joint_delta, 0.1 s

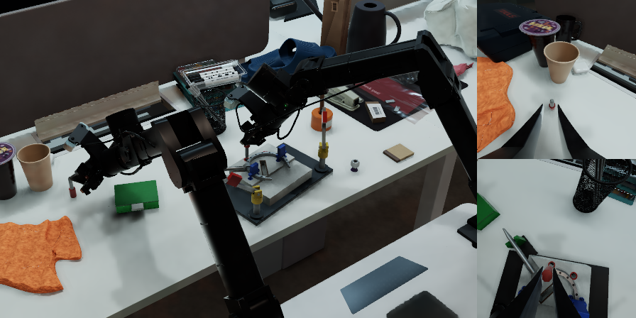R joints 39 122 101 -34 10 13, 451 19 97, 53 22 -82, 37 -93 -1, 13. L joints -2 129 92 0 -36 -26, 588 386 68, 65 56 -51, 67 -74 2, 22. Camera -506 682 918, 67 -44 -60, -56 -83 0

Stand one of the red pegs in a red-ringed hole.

R500498497501504500487 L500503502502489505501
